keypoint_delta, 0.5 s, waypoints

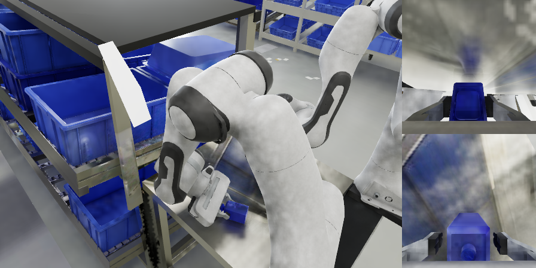R 263 782 829, 0 100 0, 97 0 23, 72. L 91 801 622, 80 51 -31, 36 1 93, 41. Camera 843, 0 61 79, 100 0 0

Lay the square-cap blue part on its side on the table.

R500500500504500501496500499 L499515501486498458514499534
